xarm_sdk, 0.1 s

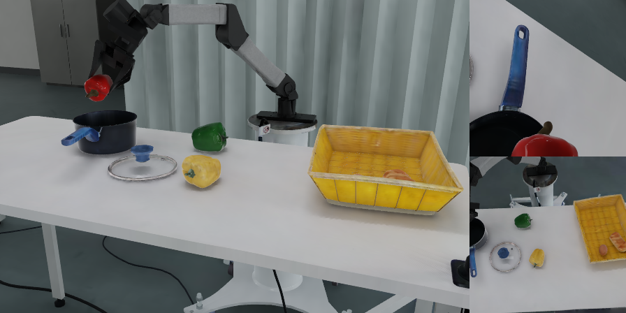R 460 -429 177, 76 -23 -61, 17 -84 52, 58. Camera 1599 301 441, -90 -27 -34, -29 96 0
arm.set_servo_cartesian([459.7, -428.9, 177.2, 139.5, -36.7, 38.4])
arm.set_gripper_position(667)

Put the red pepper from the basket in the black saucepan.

arm.set_servo_cartesian([455.3, -440.6, 161.8, 140.3, -36.5, 41.0])
arm.set_gripper_position(580)
